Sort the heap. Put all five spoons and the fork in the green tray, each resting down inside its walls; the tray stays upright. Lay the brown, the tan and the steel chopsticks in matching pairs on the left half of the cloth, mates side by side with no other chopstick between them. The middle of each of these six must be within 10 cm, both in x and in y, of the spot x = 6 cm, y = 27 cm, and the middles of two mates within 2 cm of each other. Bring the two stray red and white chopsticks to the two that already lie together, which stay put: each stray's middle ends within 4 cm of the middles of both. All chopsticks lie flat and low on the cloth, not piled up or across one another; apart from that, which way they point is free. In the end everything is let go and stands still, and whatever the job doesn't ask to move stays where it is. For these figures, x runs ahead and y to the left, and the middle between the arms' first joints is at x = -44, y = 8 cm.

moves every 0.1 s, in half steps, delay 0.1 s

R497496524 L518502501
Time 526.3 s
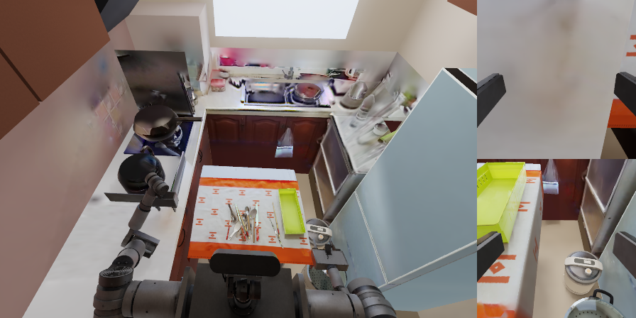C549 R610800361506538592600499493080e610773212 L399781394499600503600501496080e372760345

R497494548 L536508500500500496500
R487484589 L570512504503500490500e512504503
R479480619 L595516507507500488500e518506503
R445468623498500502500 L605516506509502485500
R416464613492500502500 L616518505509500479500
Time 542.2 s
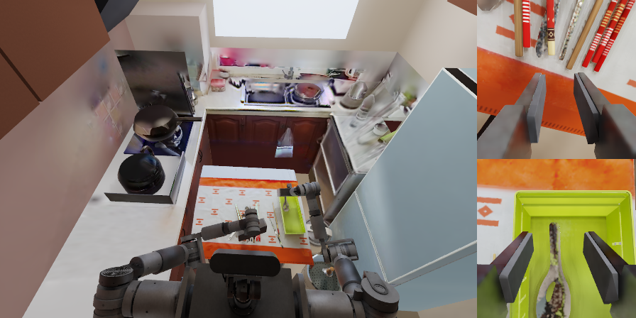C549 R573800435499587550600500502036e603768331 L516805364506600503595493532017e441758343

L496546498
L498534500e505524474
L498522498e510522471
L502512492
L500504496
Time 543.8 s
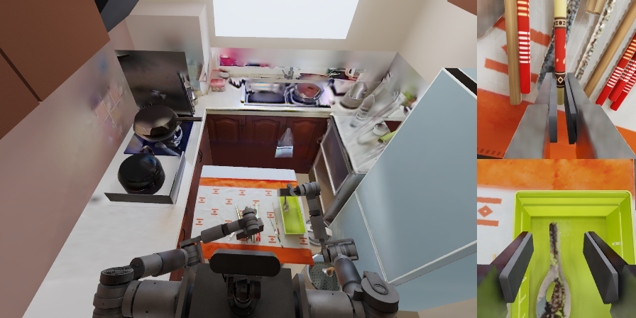C549 R573800435499587550600500502036e603768331 L513814369506600502595494532004e440763339

hold
hold
L500484500
L500470500
L502460500
L502454500
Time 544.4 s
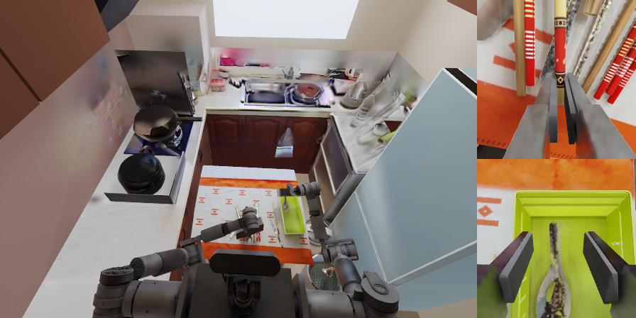C549 R573800435499587550600500502036e603768331 L513811369505600502595495532004e440762340

L502472502
L500492504
hold
hold
L478502503500502502496
L454504507502502504496
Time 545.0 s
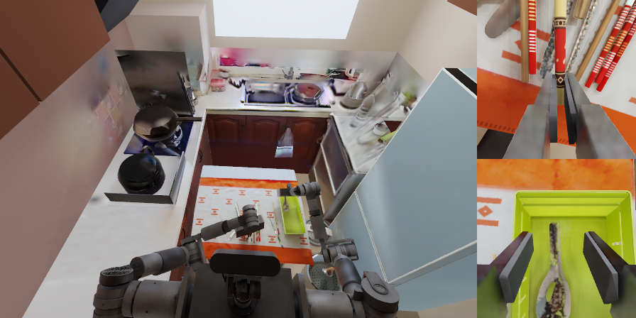C549 R573800435499587550600500502036e603768331 L512806369506600502595494531004e440760341

L413508515503506512496
L381510521503512518496
L369516525505512518496
L365520524505512518496
R483500487500502502500 L405538515503508514496e443532485
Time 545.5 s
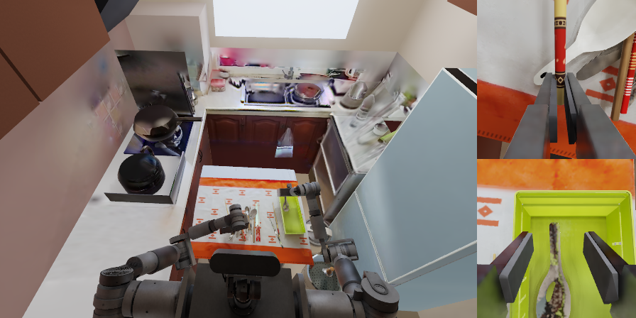C549 R573800435499587550600500502036e602768331 L486808374494600505597505523004e425764344

R469500476498504502500 L446556509502502508496e470536470
R437500455494508502500 L480546497
R415498441492512504500 L492528496
R396498432488514509500 L498512498498500500514
R392498428486518509500 L500504498498500500506e515514479
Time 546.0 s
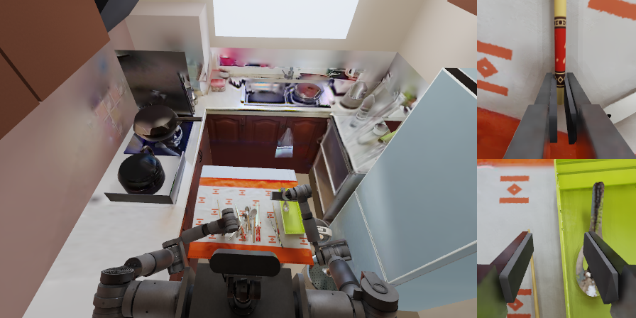C549 R560800424501589545600503492036e594770329 L475817375489599507597510520008e417770341

R388496428486518509500 Le517516477
R388496426485520511500 L504502494
R390496426483522513500 L500484500
R390496426483522511500 L500466500
R390496426483522511500 L475442517504506498526
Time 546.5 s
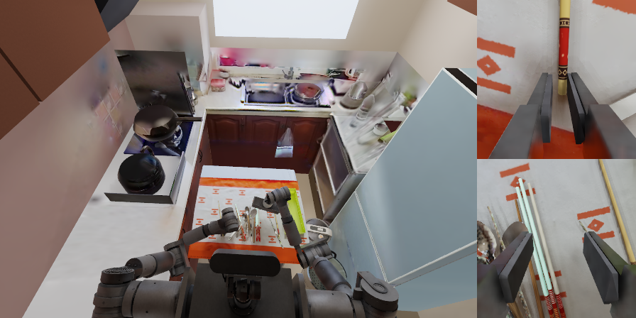C549 R533800405501595531595509469036e573768327 L475816375488599506597511520010e418771339

R388496424483520511500 L452424533506512494526
R390496424485520511500e441478489 L419432553510518491508e431490524
R390496424485520511500e452478493 L397446564511524489500e401492520
R398496430488516507500 L391456562510522491500
R396498428488514507500 L393456562510520493500
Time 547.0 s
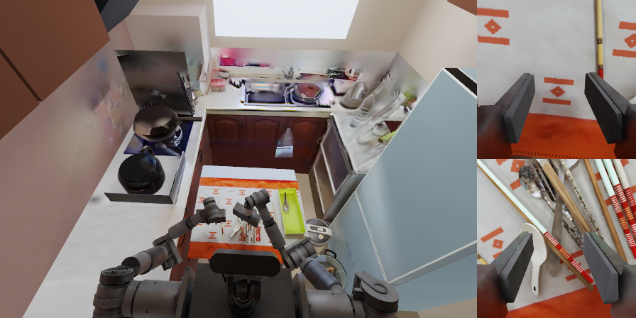C549 R504800385497599516584511447036e556763324 L458799386497599513600503503036e404768344

R419510442492508504500 L419468549508512496500
R448522465498504500500 L444480533506504498500
R473528481 L473490516
R498526498 L488498505
R500516498e508502506
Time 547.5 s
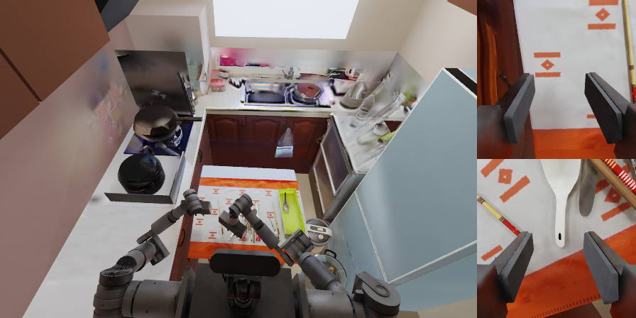C549 R488804373494599510580511441036e554759327 L443793395502598518600499494036e388764347

R502506498e507496510
R504500504
hold
hold
hold
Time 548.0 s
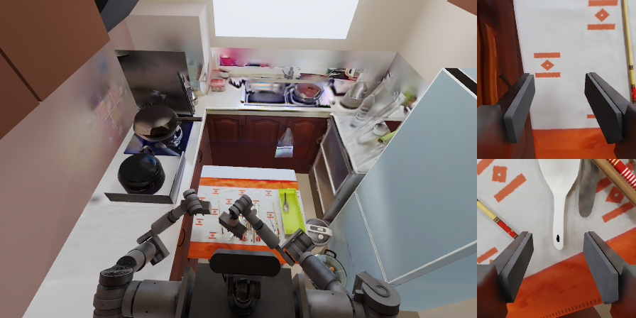C549 R488805373494599510581510442036e556760327 L443793395502598518600499494036e388764347

hold
R496518502500500500484
R492536502500500500484
R494546498500500498495
R498550498
R500538496
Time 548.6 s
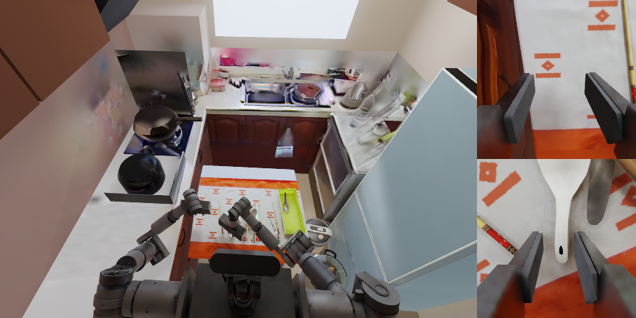C549 R487813374495599511580511441021e556761326 L443793395502598518600499494036e388764347

R502526496
R500512498498500500479e510500507
R500504500498500500479e509496510
R504500504502500500490
R502500500500500500490
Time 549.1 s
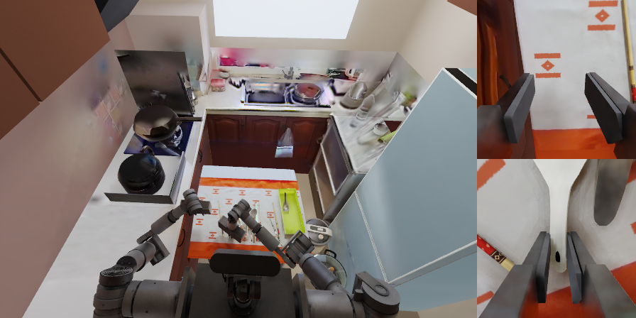C549 R486817373495599510580510442011e557762326 L443793395502598518600499494036e388764347

R500502500500500500490
R500486500
R500470500
R498458502
R498454502
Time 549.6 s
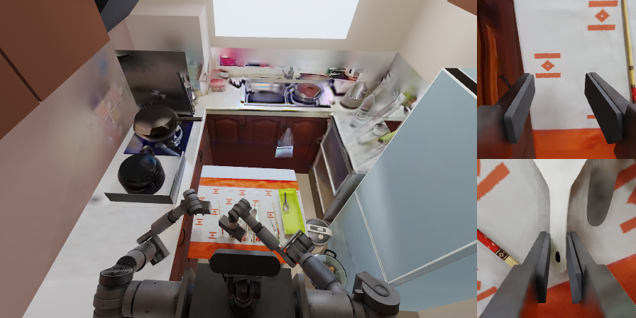C549 R487814373495599510580510441011e557762327 L443793395502598518600499494036e388764347

R498472502
R498492502
hold
hold
R522494503500498500490 L520502507
R542486506500494500490 L539504514
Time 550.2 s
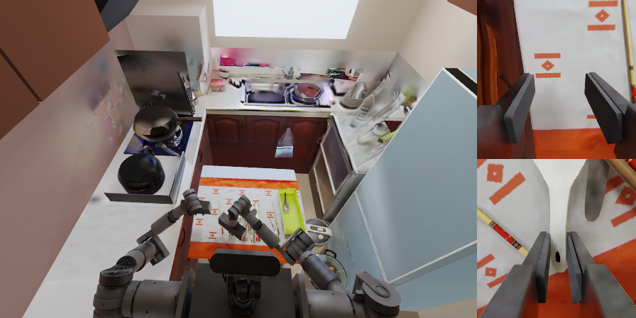C549 R487808373495599510581510442011e558760329 L443793395502598518600499494036e390764347

R579478514500488500490 L572504526502498496500
R609472518500482500490 L598506537506498494500
R628480525502478500490 L612506540506498494500
R636488524502476500490 L619506541506498492500
R640496524500474498490 L621506541508498492500
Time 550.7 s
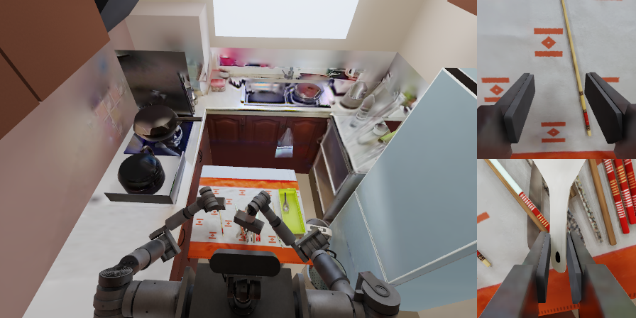C549 R511802376492599509590511458010e577764332 L466795404506598521600495496036e404761351

R640502524500472498490 L620506539508496492500
R640504526500472500490e606516490 L620506539508496492500
R642502524500472500490e601512484 L621504541508498492500
R639504518500476500490 L620506539506498494500
R639504522502476498490 L616506540506498494500
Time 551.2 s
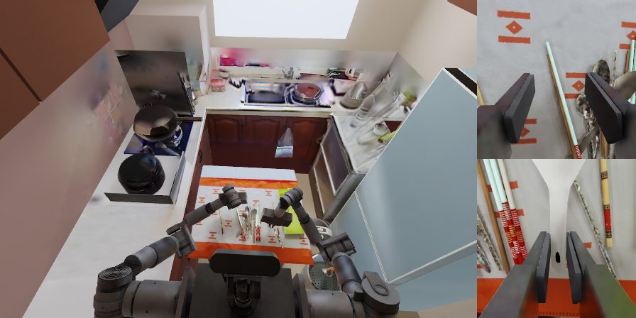C549 R547802381490599506598511486010e604768332 L497798416513595529599487499036e425753353

R629522521500480498490 L592516531504500496500
R621540517500484498490 L567526520502500498500e548458505
R573556508500492498490 L535528510e520478505
R528564500e508526465 L506524504
R506546496e493522476 L500514500
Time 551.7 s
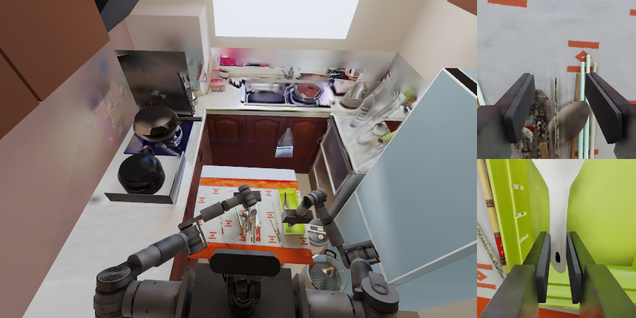C549 R573811386490599506600510501010e625768326 L516803422516594532599484499036e439745354

R498526494
R500512498498500500514
R500504498498500500509
hold
hold
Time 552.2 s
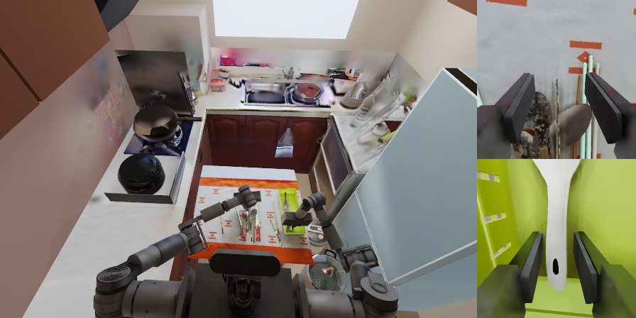C549 R573816385490599505599510501021e624771323 L515804422515594532599484499036e439745354

hold
hold
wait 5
R500486500 L504516498500500500475
R500474500 L506534498500500500475
R500450502502500500516 L504544496500500500492
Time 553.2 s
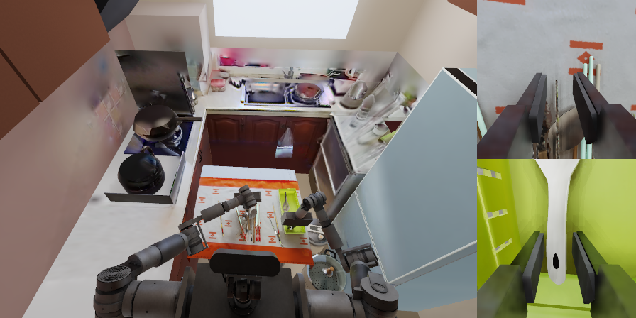C549 R573814385490599504600510501020e624770324 L516807422516594532599484499016e439745353

R500430502502500500517 L502546498
R498440504 L500534498
R498456504 L500522496
R500478502 L500510498500500500488
R500494504 L500504500500500500488
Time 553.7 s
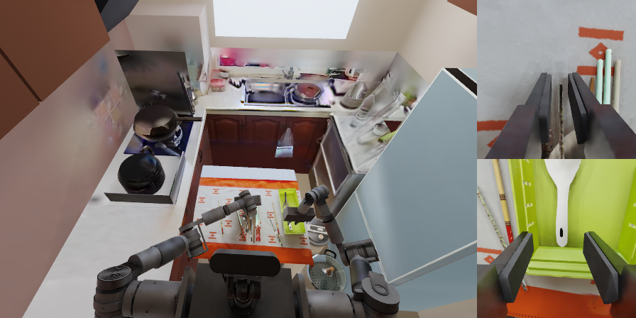C549 R573801385490599505600510502036e624766329 L516815422516593532599484499006e440748352

hold
hold
hold
L500484500
L500470500
L500460500
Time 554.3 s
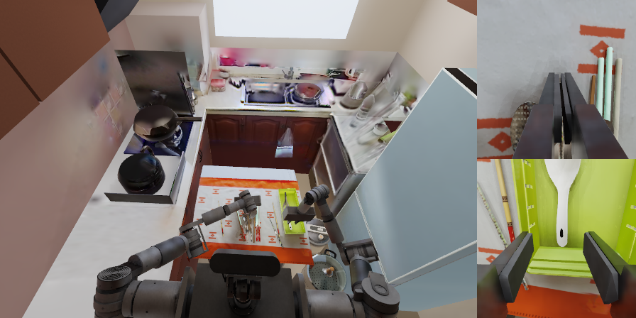C549 R573801385490599505600510502036e624766329 L516814422515594532599484499001e440747352

Re488506497 L500454502
Re488506497 L502472502
R496500498 L502492502
hold
hold
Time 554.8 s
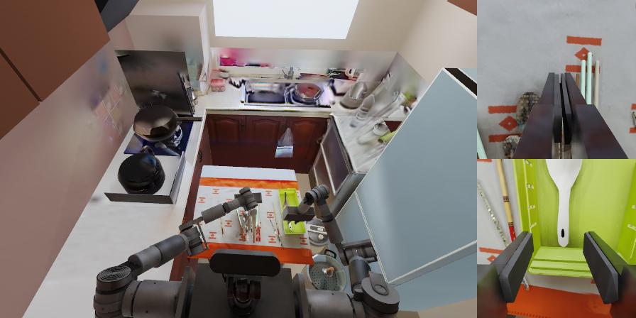C549 R573801385490599505599510502036e623767329 L517807422516593532599484499001e440746353

hold
hold
hold
hold
L478500503498498502500
L458500508498496502500
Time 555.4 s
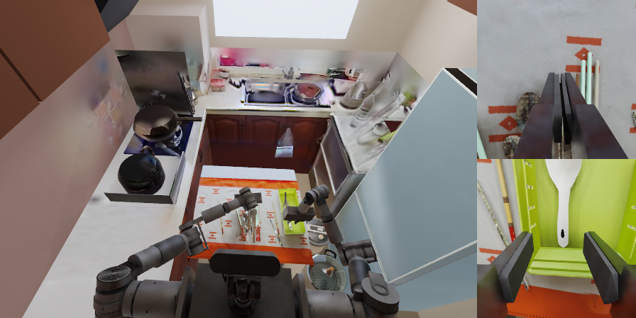C549 R573801385490599506600510501036e622767329 L516807422515594532599484499001e439746353

L425500516496492506500
L395502520495486510500
L379500527495482512500
L373500527495482514500
L377510527495484512500
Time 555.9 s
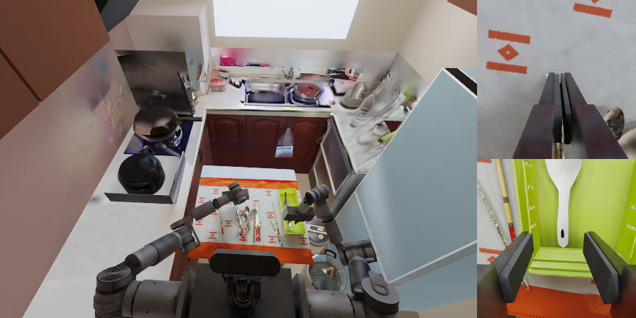C549 R573801385490599506600510501036e622767329 L492807426504596528599493511001e428748356

L383520525495484510500
L425538516496490506500
L470554508
R480498509 L490542501
R461498518502498500500 L496526498
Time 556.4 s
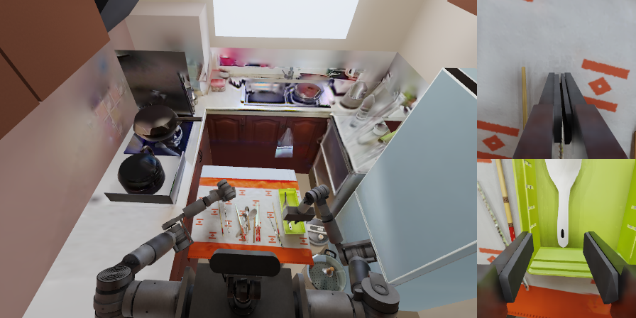C549 R572801386490599505600510501036e621767329 L473815430496597525598499520001e419750357

R426496536510498497500e433498524 L500512498500500502514
R401494548514498497500e411494529 L500504498500500502508
R379492549514496497500
R375492553518496495500
R373490553520494495500 L500480498
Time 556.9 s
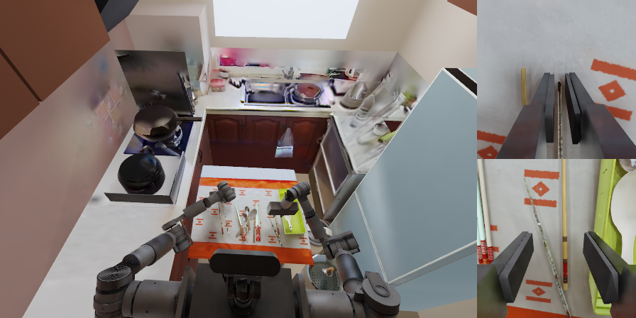C549 R550800397493598516600506503036e603764335 L472817431495597526598500520007e418751357

R377490553520494495500 L498460498
R377492553518496495500e388476508 L485434475498510498529
R377492551516496495500e384470505 L471412450494520498529
R390506534510496499500 L454420430492528498510
R417518529506498500500 L445432417492534496500
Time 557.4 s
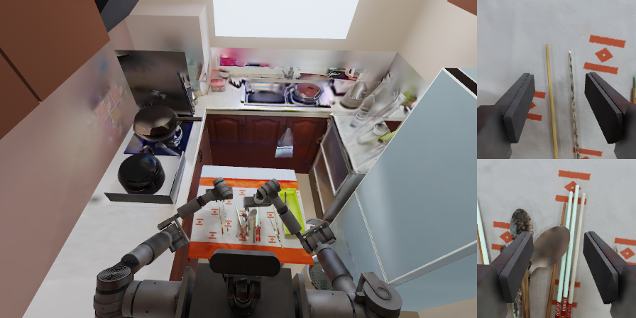C549 R519799412497595532600501507036e578758339 L468802422498598522600500509036e412751358

R459526514 L454454434494522498500
R488526501 L468472458498510500500
R500518498 L485488481
R500506498 L496498496
hold
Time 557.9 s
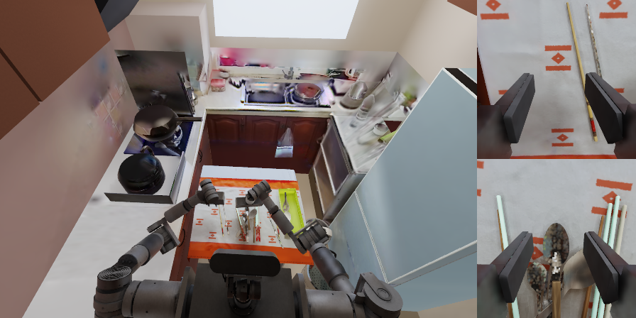C549 R511804415497594534600501508036e571756339 L460792409502598518600499494036e401754356

hold
R500518502
R498534502
R498544498
R498548498
R500536498
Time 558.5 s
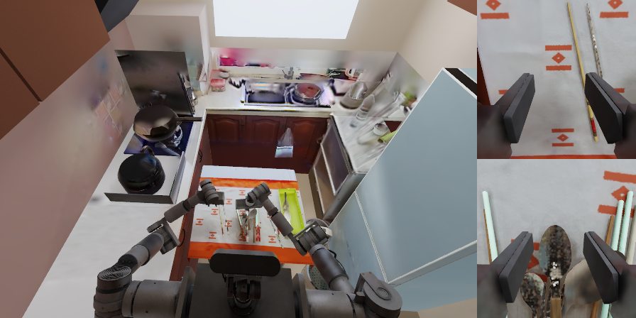C549 R511811416497594534600501507036e571758338 L460793409502598518600499494036e401754356

R500522498
R500512498500500498464
R500504498500500498464
R500500500500500500474
R500500500500500500474
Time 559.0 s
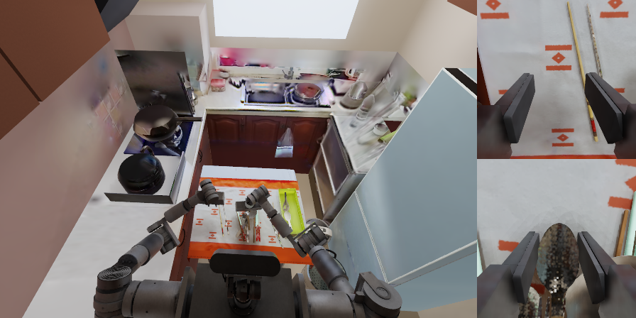C549 R511815415498594534600500507027e571759336 L460793409502598518600499494036e401754356

R500500500500500500474
R500484500
R500470500
R498458502
R500454502
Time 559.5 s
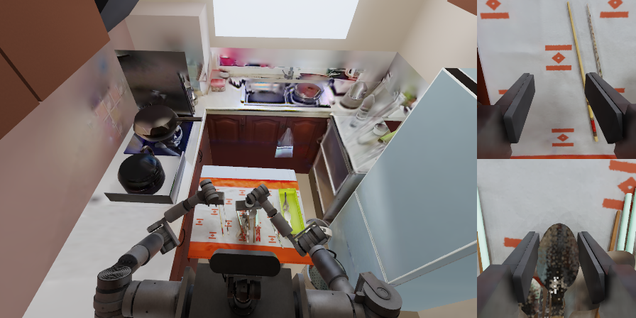C549 R511812415498594534600499508026e571758337 L460793409502598518600499494036e401754356

R500472502e492496500
R498490502e492502494
R496500498
hold
hold
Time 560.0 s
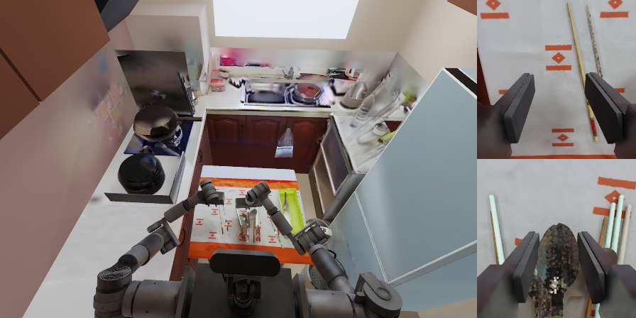C549 R511807416498594534600500507026e571757338 L460793409502598518600499494036e402754356

hold
R520494505 L515502485498498500500
R541488512 L530504470496496500500
R579480524 L557506445492494498500
R608474532500504500490 L578508424490490499500
R626482539500506500490 L589510411488488499500
R632490539500506500490e568514498 L595510407484486497500
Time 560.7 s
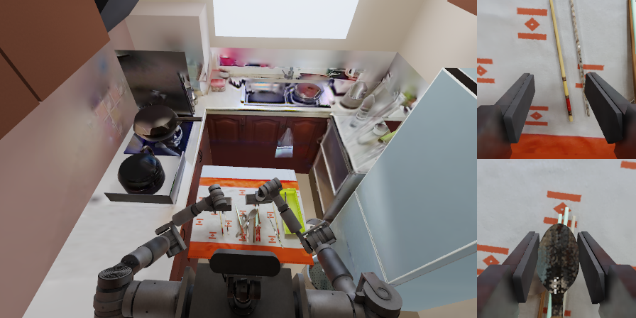C549 R528802420498594534600500507026e581758340 L472794396501599512600499503036e412757353

R636498538500506500490e564516494 L597510404484484497500
R630502535500506502490 L597510404484484497500
R634502537 L597510404484486497500
R636502538500506498490 L595510405486488499500
R626520535500506498490e550504493 L576520422490492499500e545500477
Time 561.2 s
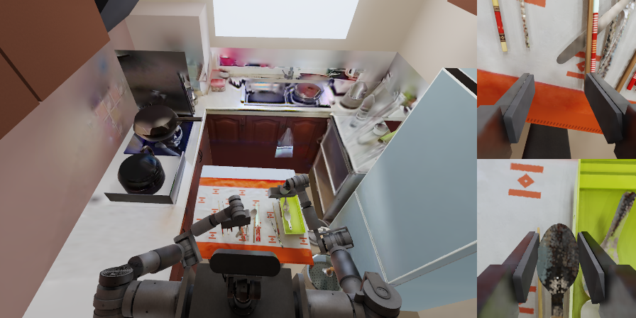C549 R562801430499594534600500504026e599760340 L496797371501600498598499519036e433761344

R614538532e539510486 L559532441492496498500e521502487
R563558512 L525532475
R522564501 L506528492
R502546496 L500516498
R500528496 L498506500
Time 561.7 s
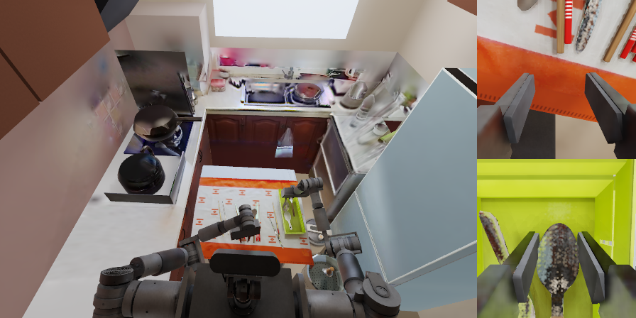C549 R581813435500594535600500502026e607762337 L506804361502600493597499522036e439762340

R500512500500500500514
R500504500500500500507
hold
hold
hold
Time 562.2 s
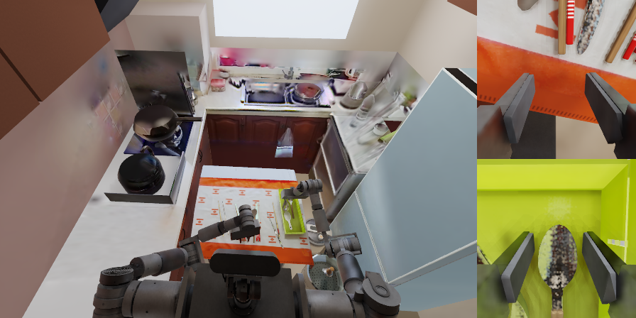C549 R581815435500594535600500502034e606763336 L506805361502600493598500522036e439762340

hold
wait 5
R500486498 L502516500500500500476
R500474500 L504532502500500500476
R500452502 L500542500500500500492
R500432502 L498546500
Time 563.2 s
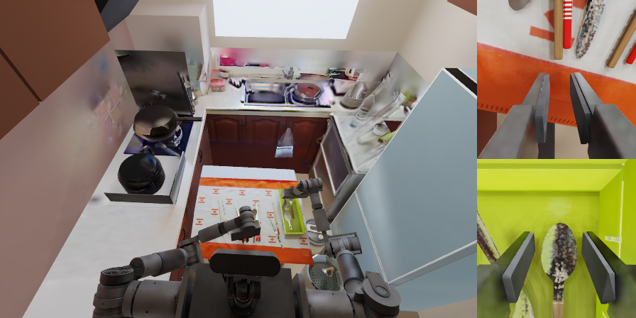C549 R581812435500594534600499502034e606762337 L507809361503600493598499522014e438763339

R500442504 L498534498
R500458504 L498522498
R502478502e486496505 L500510500
R500492502e486500501
R494500500
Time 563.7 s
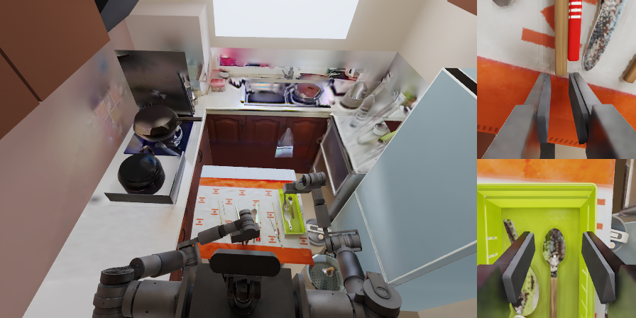C549 R582800436500594535600499502034e606759340 L506815361502600493598499522013e436765338

hold
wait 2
L498502504
L499504510
L499502512
L497498512
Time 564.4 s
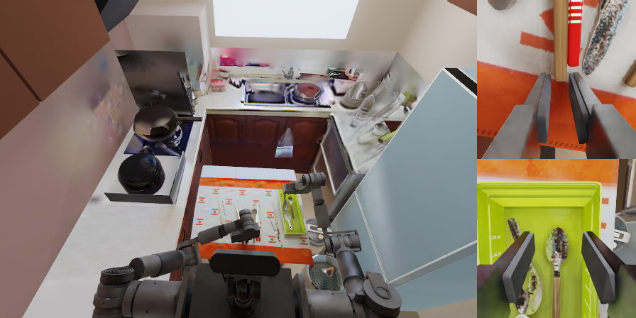C549 R581801435500594535600499502034e605759340 L506816362502600493598499522013e436765338

L498498504
L500500498
L502500498500500500487
L500500500500500500487
hold
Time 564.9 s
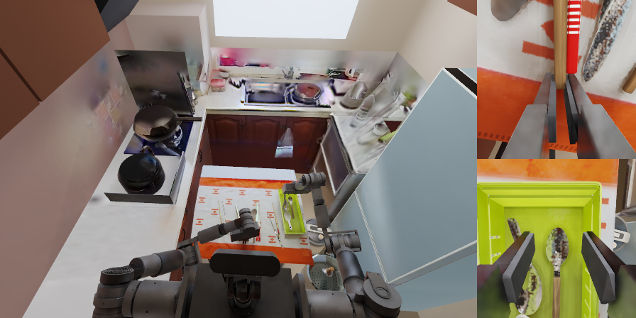C549 R581801435500594535600499502034e605759340 L506816363502600493598499522005e436765339

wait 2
L500484500
L500470500
L500462502
L502454502
L504472502
